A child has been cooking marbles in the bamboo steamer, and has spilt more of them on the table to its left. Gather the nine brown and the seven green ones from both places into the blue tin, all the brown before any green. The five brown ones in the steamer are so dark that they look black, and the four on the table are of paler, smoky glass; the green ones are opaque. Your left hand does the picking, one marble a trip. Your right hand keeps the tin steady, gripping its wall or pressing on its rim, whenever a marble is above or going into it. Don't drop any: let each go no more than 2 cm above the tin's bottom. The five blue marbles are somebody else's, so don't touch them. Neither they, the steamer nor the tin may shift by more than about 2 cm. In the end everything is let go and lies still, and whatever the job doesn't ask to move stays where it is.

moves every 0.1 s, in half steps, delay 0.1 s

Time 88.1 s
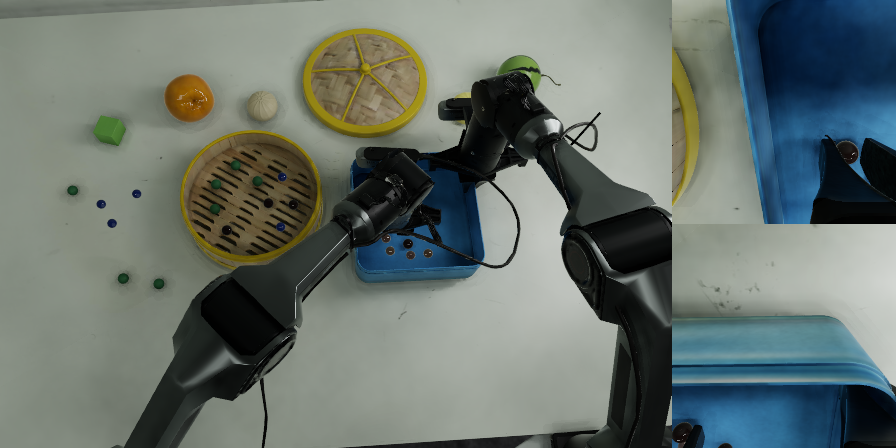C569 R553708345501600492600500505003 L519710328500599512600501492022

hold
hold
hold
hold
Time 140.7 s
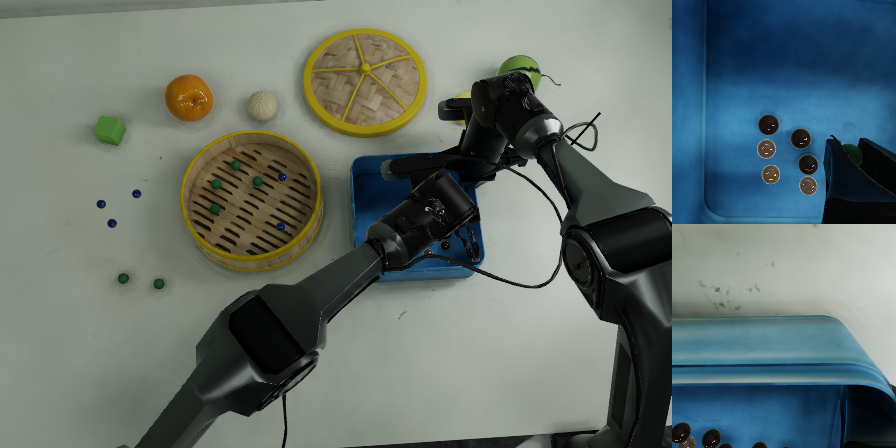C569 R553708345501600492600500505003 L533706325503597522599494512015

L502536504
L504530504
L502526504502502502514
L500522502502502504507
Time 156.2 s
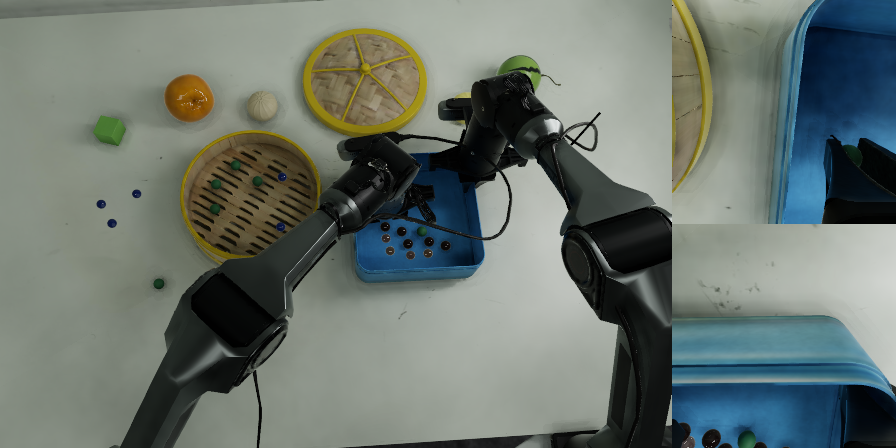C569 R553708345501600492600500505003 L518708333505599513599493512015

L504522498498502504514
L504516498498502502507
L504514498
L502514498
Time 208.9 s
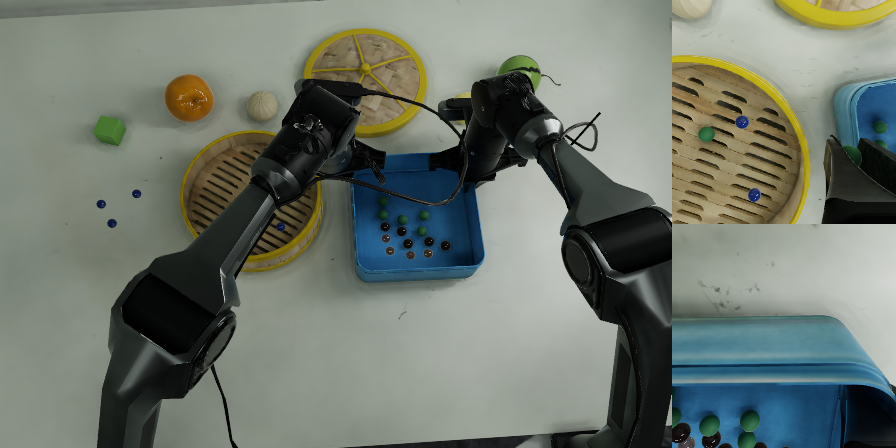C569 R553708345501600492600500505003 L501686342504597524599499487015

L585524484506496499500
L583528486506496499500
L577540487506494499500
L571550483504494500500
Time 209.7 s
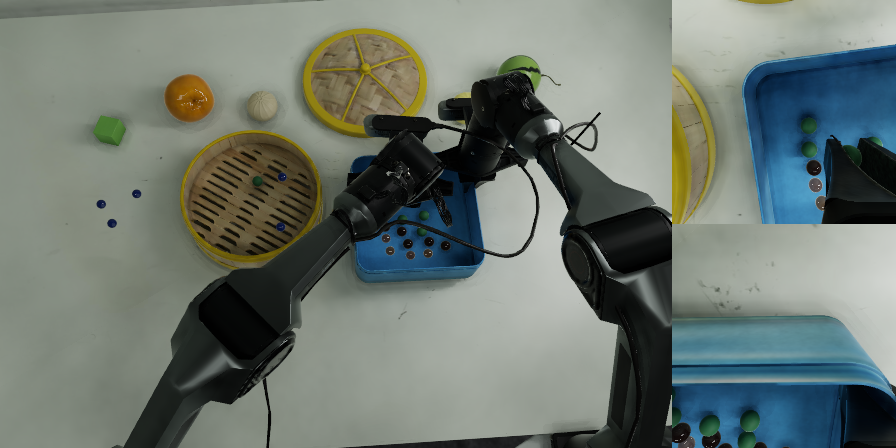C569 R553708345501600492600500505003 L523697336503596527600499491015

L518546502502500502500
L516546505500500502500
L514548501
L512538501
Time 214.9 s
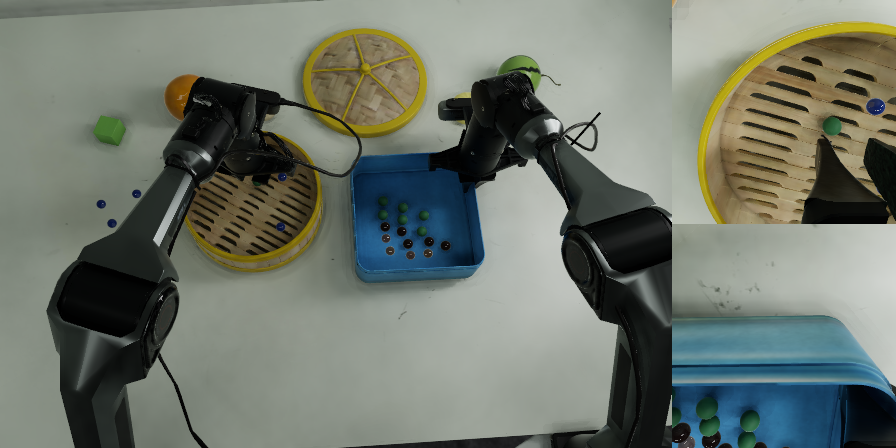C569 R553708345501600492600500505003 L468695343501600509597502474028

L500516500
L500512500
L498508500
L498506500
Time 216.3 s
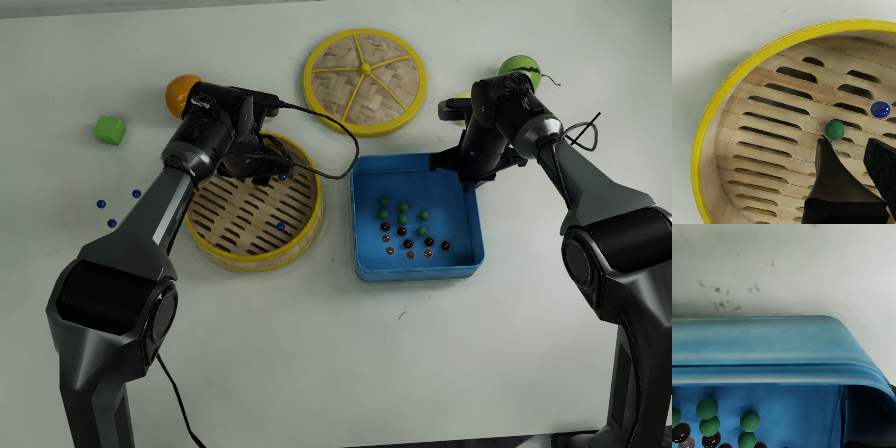C569 R553708345501600492600500505003 L468697343503600509597500474028

L501526506
L501526506
L500520504
L500518504
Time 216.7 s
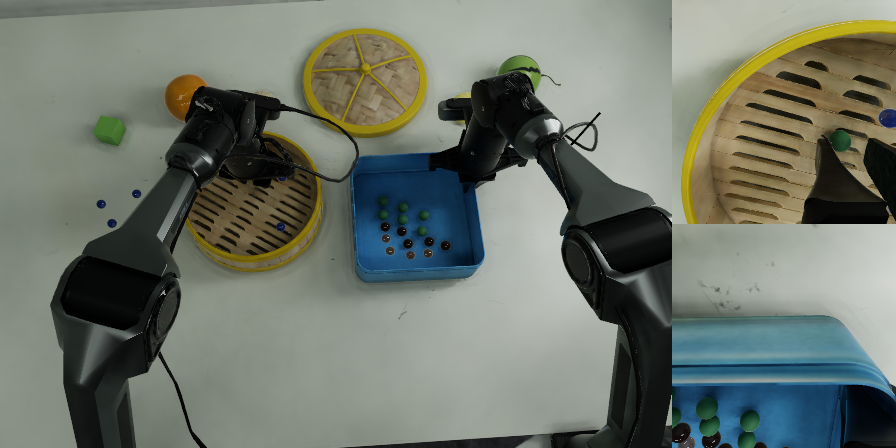C569 R553708345501600492600500505003 L468700344503600509597500474028

L500518504
L500520502
L500518502
L500510500
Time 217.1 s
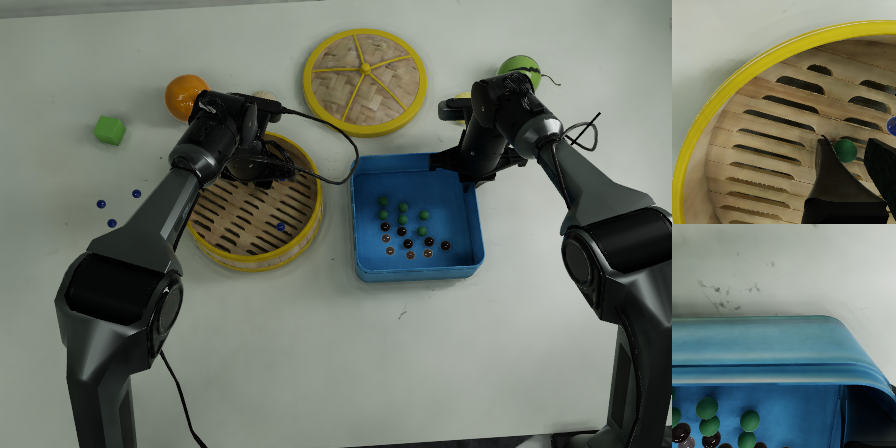C569 R553708345501600492600500505003 L468703345503600510597500474028

L500506500
hold
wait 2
L500502500500502500495
L500502500500500500495
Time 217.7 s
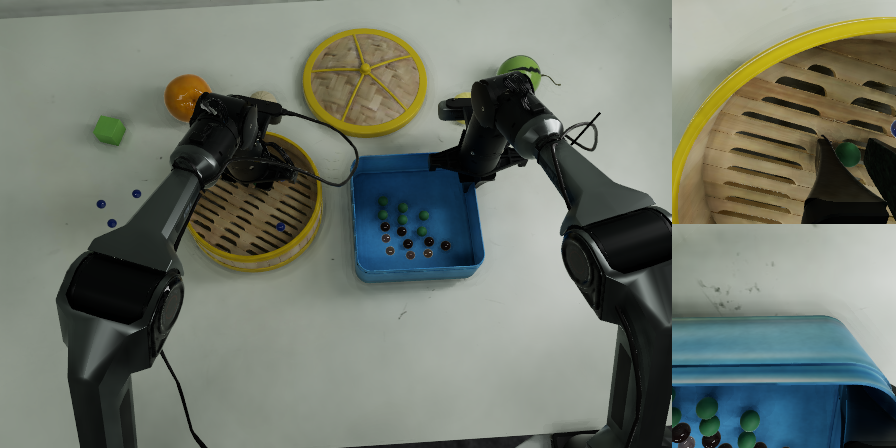C569 R553708345501600492600500505003 L468704345503600510597500474027

L500500500500500500490
L500500500500500500490
L500500500500500500490
L500500500500500500492
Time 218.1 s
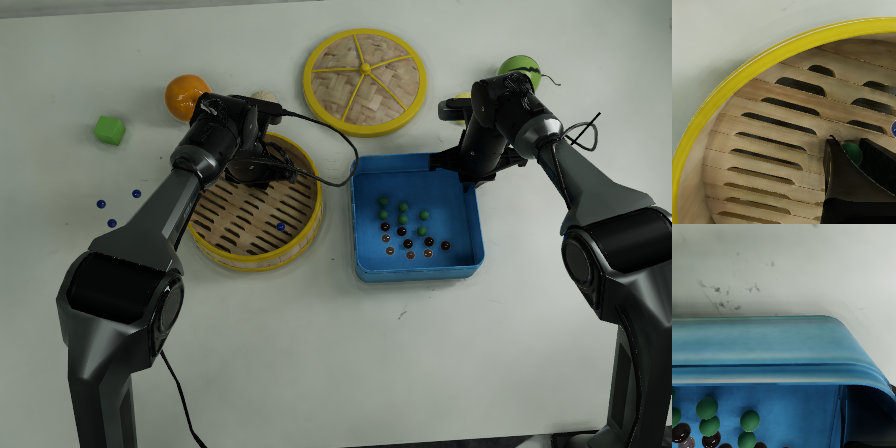C569 R553708345501600492600500505003 L468704345503600510596500474016

L500500500500500500493
L500500500500500500495
L500500500500500500505
L500480500
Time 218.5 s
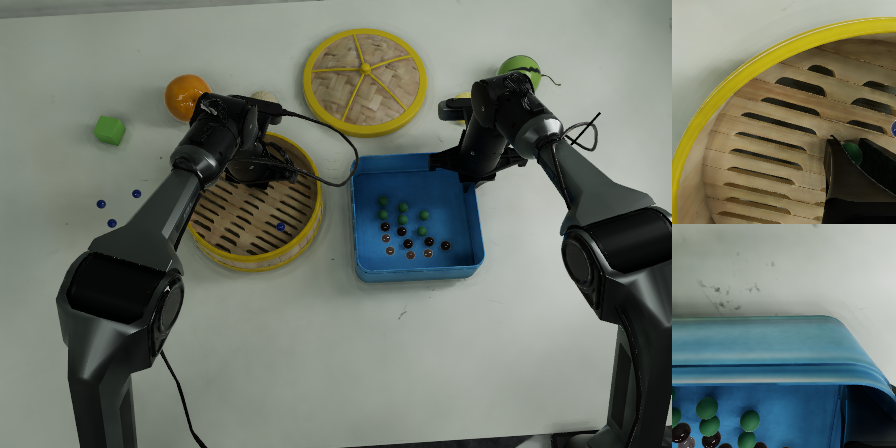C569 R553708345501600492600500505003 L468704345503600510596500474015

L500462500
L500424500504500500500
L500390502
L500406502506500499500
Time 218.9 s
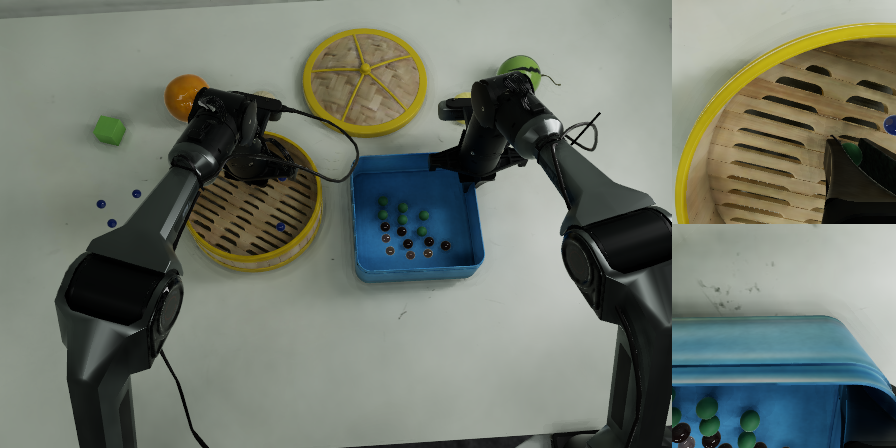C569 R553708345501600492600500505003 L468700345503600510596500474015

L500438500
L500470496
L500482498
L500482498
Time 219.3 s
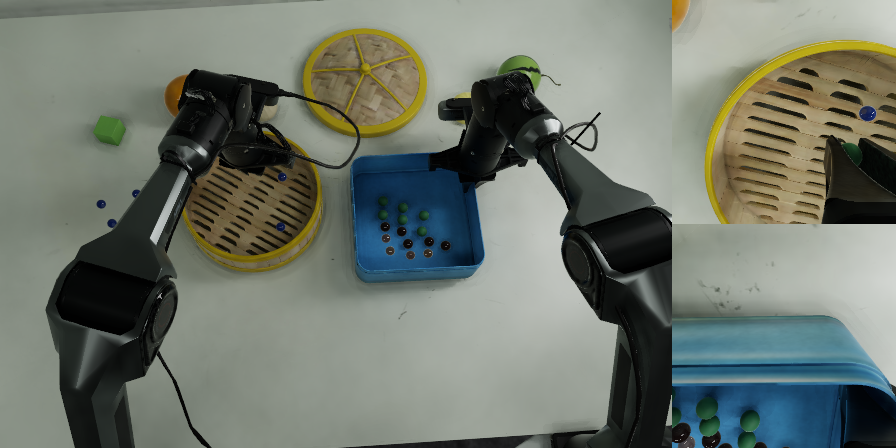C569 R553708345501600492600500505003 L468692345503599511596500474015

L500482500
L500486500
L498492502
hold
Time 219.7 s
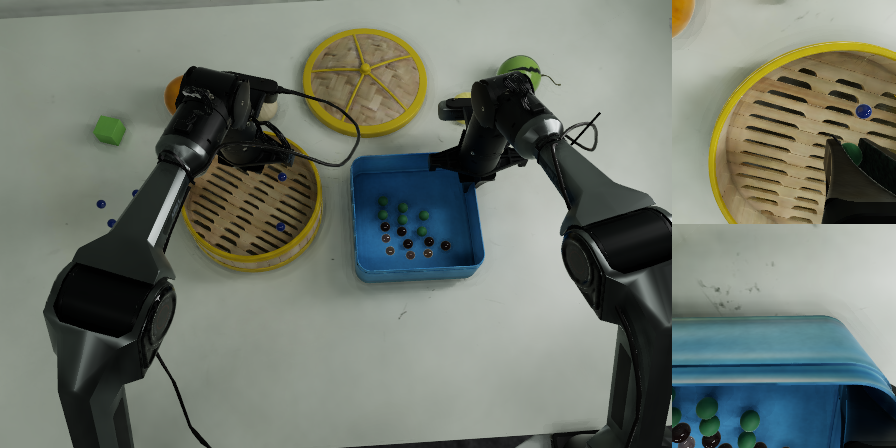C569 R553708345501600492600500505003 L468690345503599512596500474015

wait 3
L524494498502500498500
L548488494504498498500
L574486491506496497500
L589490488506494495500
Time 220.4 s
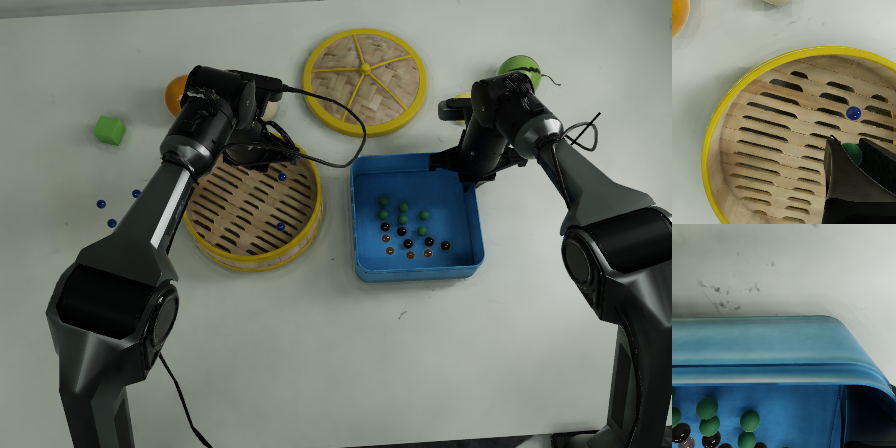C569 R553708345501600492600500505003 L472689345504599513597499474015

L591492488506492495500
L591498490506488495500
L589504490506486495500
L587512490506486495500
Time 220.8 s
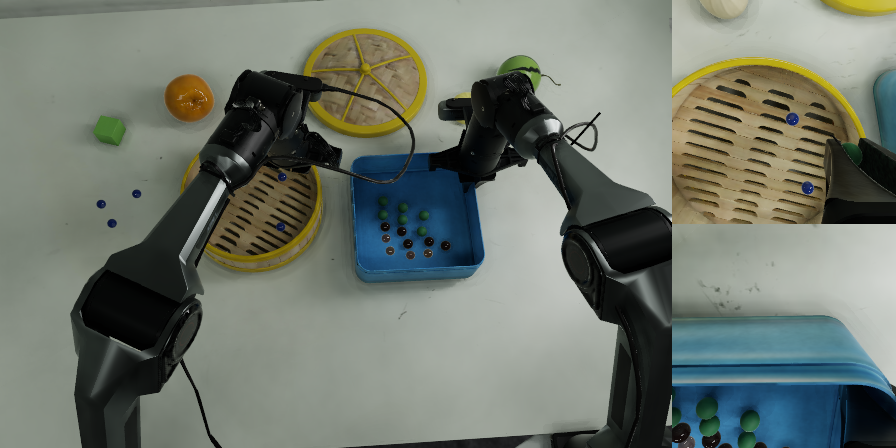C569 R553708345501600492600500505003 L487686343506598518598498478015

L589516488506484495500
L592516492508482495500
L592514496508482495500
L592518498509482493500
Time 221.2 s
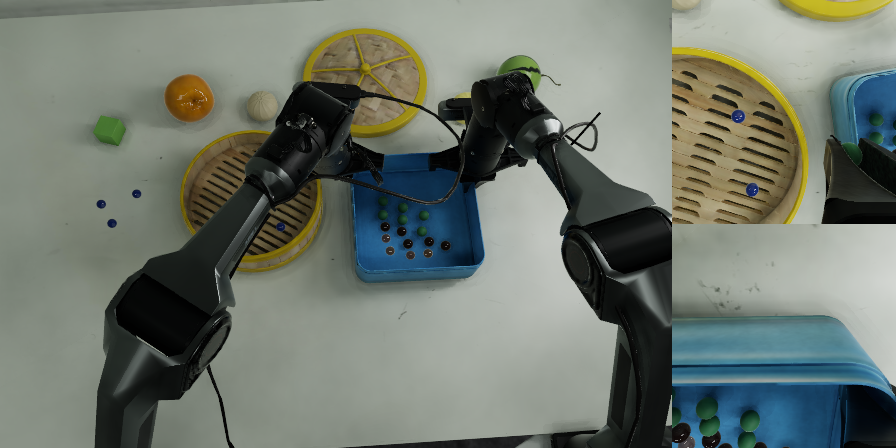C569 R553708345501600492600500505003 L501686341507598521599496486015

L592522496509482493500
L590524492508482495500
L590530494509484493500
L586536492510484495500
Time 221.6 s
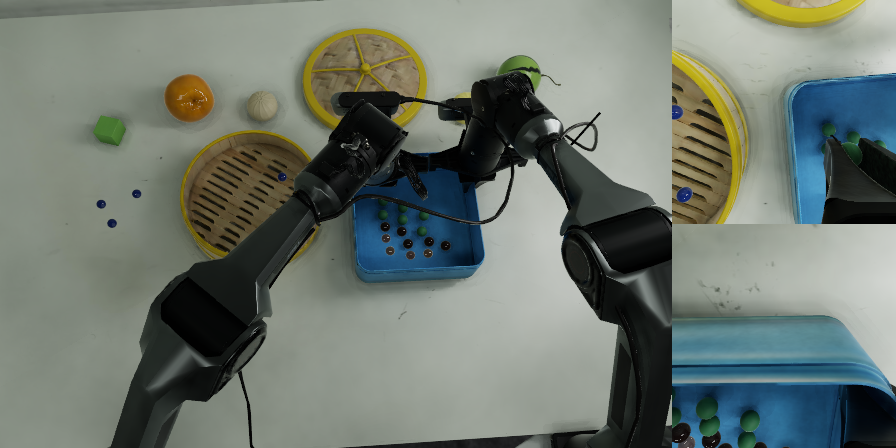C569 R553708345501600492600500505003 L515688340508596527600493495015

L580550493508484495500
L578558495509486493500
L566566498509488493500
L552566499508492495500
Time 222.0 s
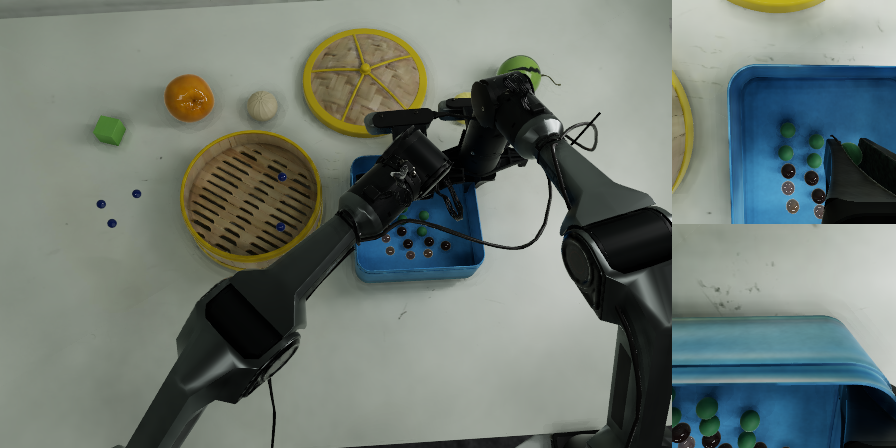C569 R553708345501600492600500505003 L527694338508595531600491503015

L540558502506494495500
L528552503504496498500
L520544504
L516538503
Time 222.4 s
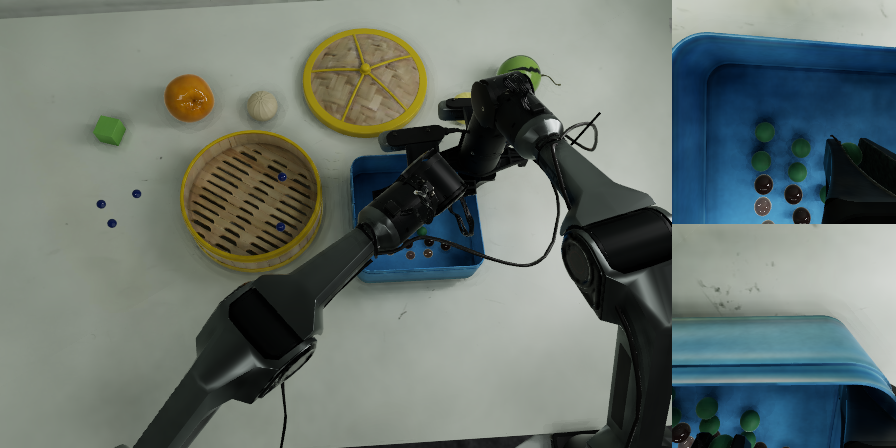C569 R553708345501600492600500505003 L532702337508594533599490507015

L514534501
L514534499
L512536497
L508534497
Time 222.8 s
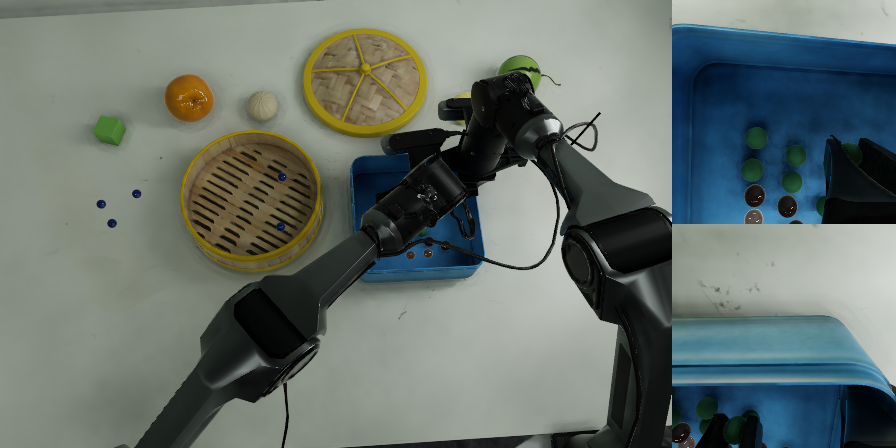C569 R553708345501600492600500505003 L534705338509593534599488507015

L506534495
L506536495
L506532495
L504528496500500502514
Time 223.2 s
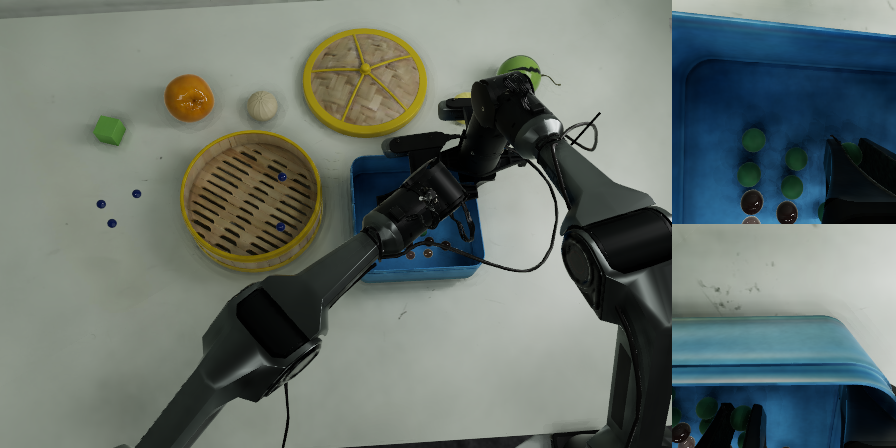C569 R553708345501600492600500505003 L534707338508593534599488508015

L504526496500500502507
L504522496
L506522495
L506522495
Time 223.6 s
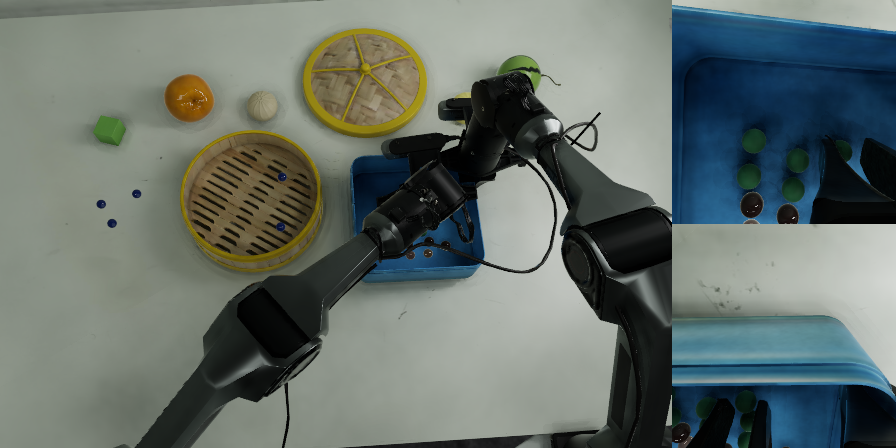C569 R553708345501600492600500505003 L534708338508593535599488508022

L504518496
L502512498
L500504500
hold
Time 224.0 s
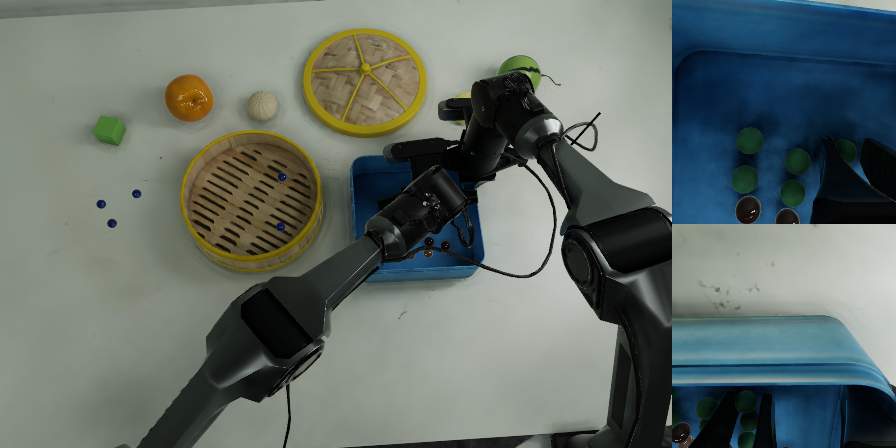C569 R553708345501600492600500505003 L535710338508593535599489507022

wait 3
R500500500500500500527 L500480498
R500500500500500500527 L500458498502500500500
R500500500500500500517 L495430492
L493404489506502499500
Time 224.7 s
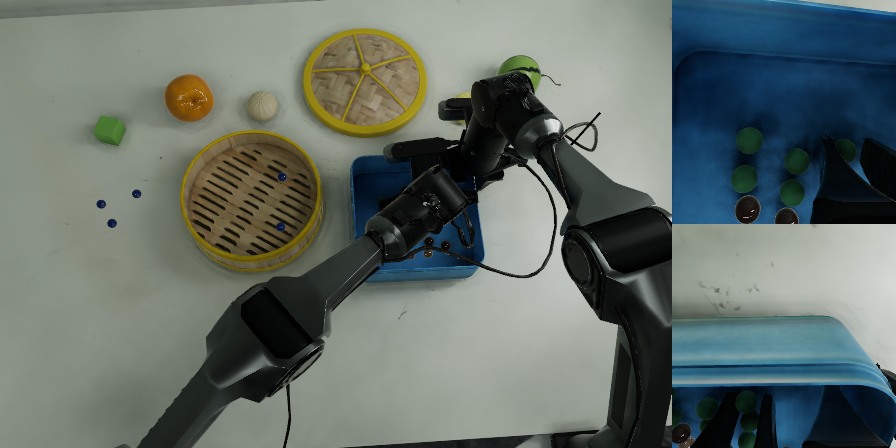C569 R553708345501600492600500504028 L535710337507594535599489508022

L493386489508502499500
R500480500504500502506 L486388479506502501528
R500460500508500503506 L477400466505502506528
R500434500514500503511 L470422455501502510515
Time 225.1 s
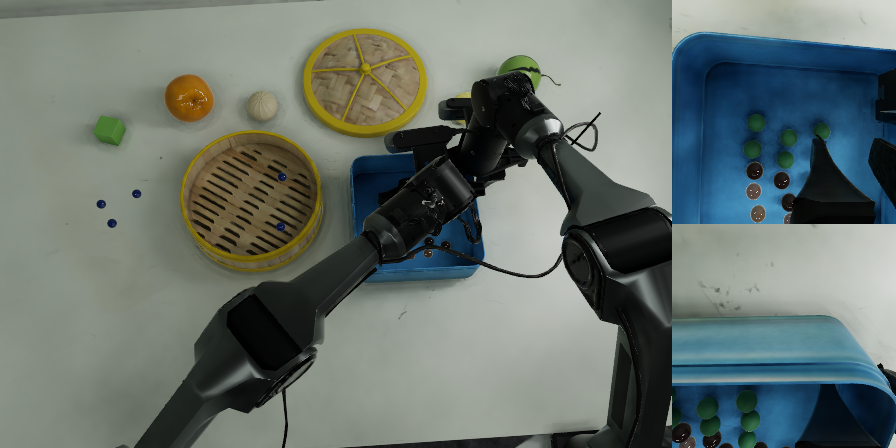C569 R553707344500600492600500504033 L534696335508593537599489507042

R500416502518500502509 L465444449499502510500
R500418502518500502505 L465462451497502510500
R507426493516500501506 L463474445495500511500
R511438485512498499505 L461478445495498511500
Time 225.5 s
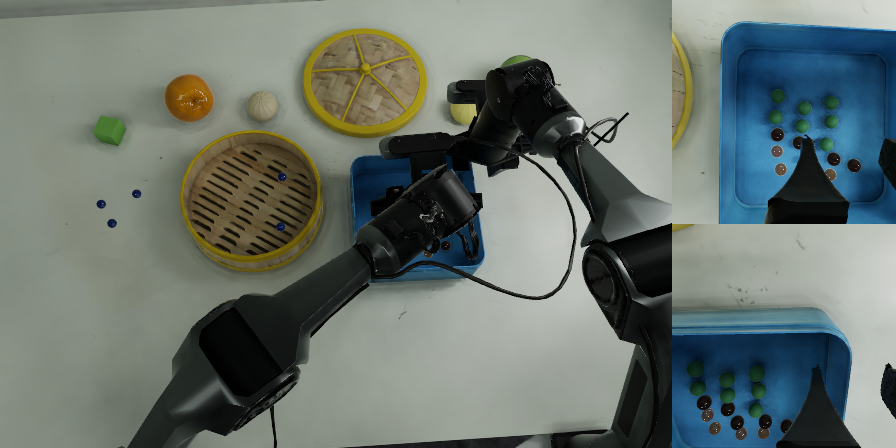C569 R553696346498600501600502503042 L530689328503593536600494505050

R510452483510498499500 L465480451497498508500
R514466479506498499500 L470480459497498506500
R518476474 L475480466
R520482476 L479480472498500502500
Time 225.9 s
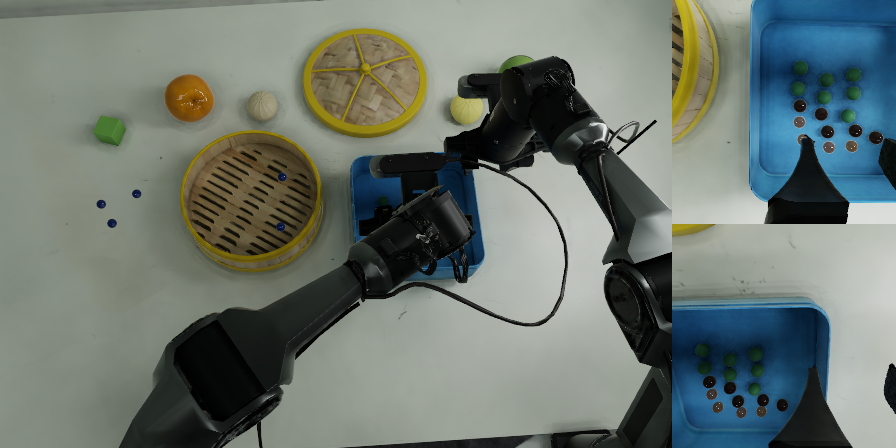C569 R555688342498600506600501504047 L524688320498594533600500505050

R516486482 L482482478
R517488486 L486482481500500502500
R515490491 L491482487
R515490491502498498500 L495480492
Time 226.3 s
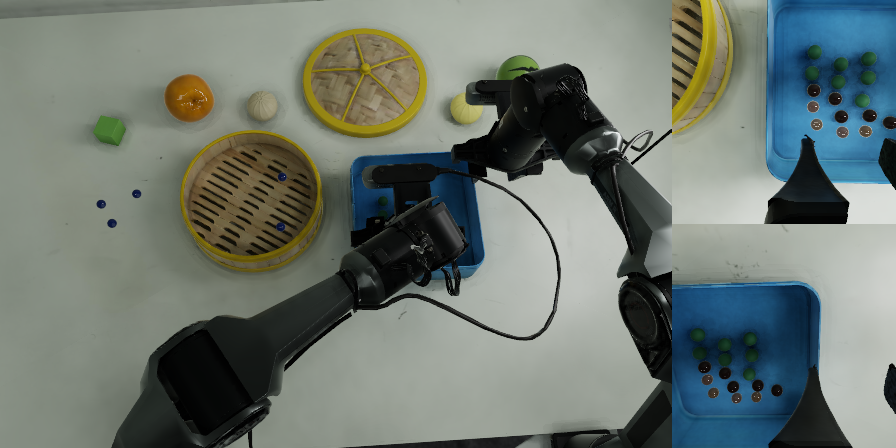C569 R557686339498600506600501503047 L521688316496595532600503505050

R515492491 L496482496
R515492489500498498500 L496482498
R513494493 L496482498
R510494495 L498482500
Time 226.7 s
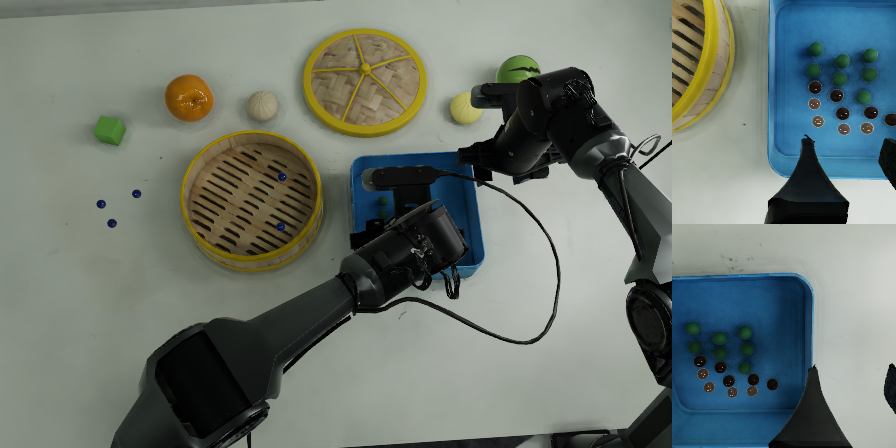C569 R558685337499600506600501503047 L521688315496595532600503505050

R508496497 L498484500
R508496497 L498490500
R508496497 L498494500
R508496497
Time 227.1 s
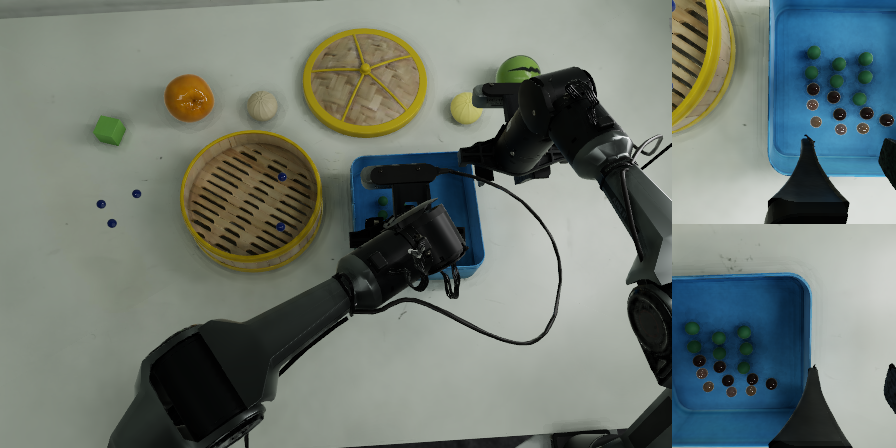C569 R559685337499600506600501503047 L521686315497594533600502505050

R506498495
R504498498
hold
hold
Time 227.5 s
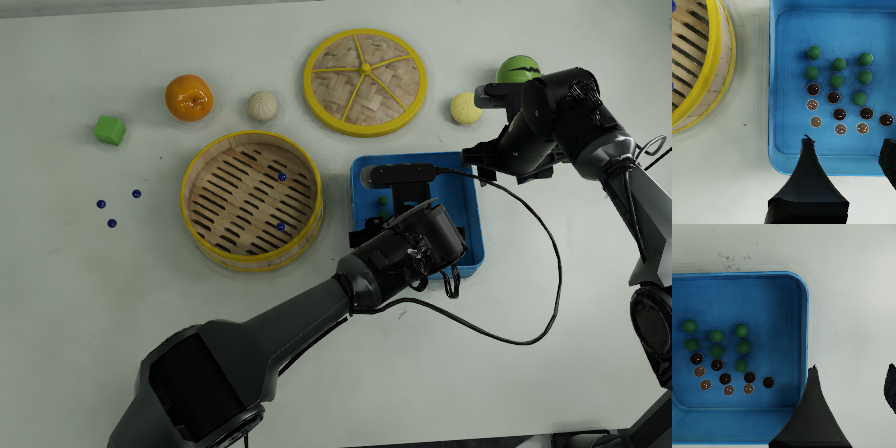C569 R559684337499600506600501504047 L521686315497594533600502505050

hold
hold
hold
hold
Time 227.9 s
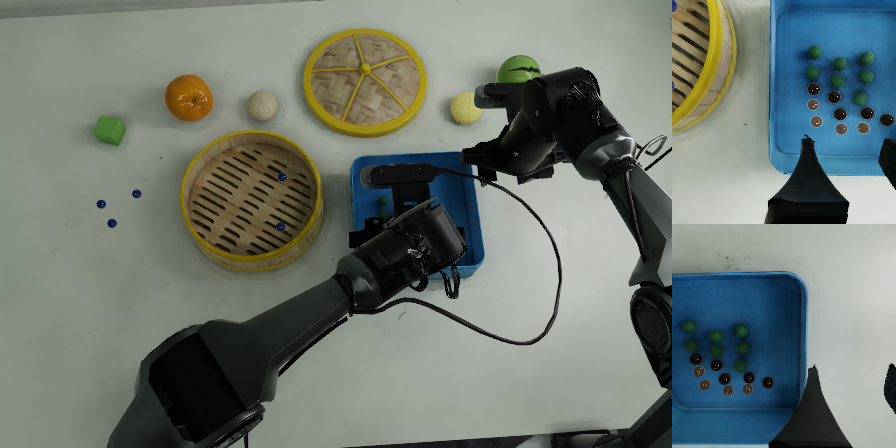C569 R559684337499600506600501504047 L521686315496594533600502505050

hold
hold
hold
hold
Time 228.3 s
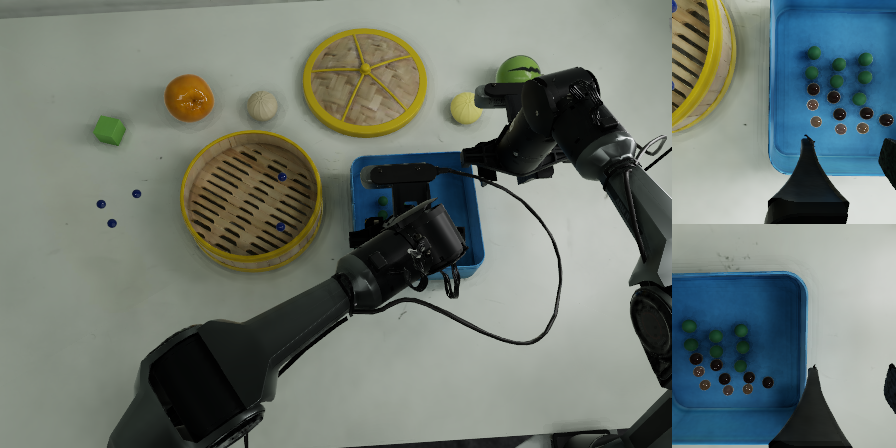C569 R559684337499600506600501504047 L521686315497594533600502505050

hold
hold
hold
hold
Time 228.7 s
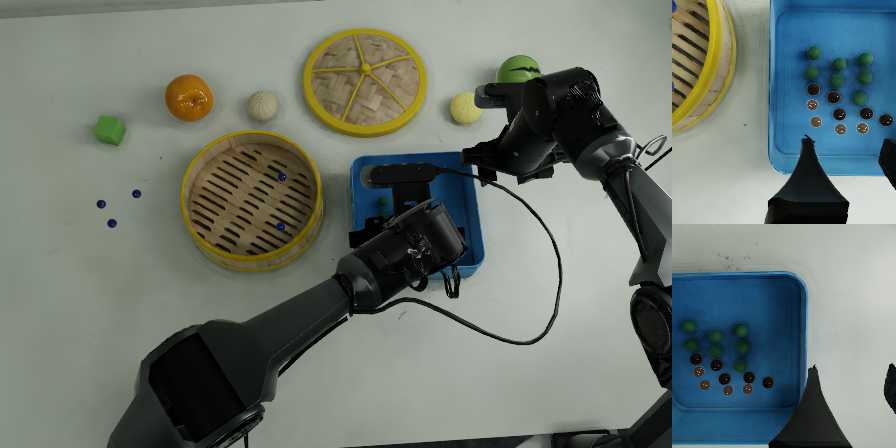C569 R559684337499600506600501504047 L521686315497594533600502505050

done
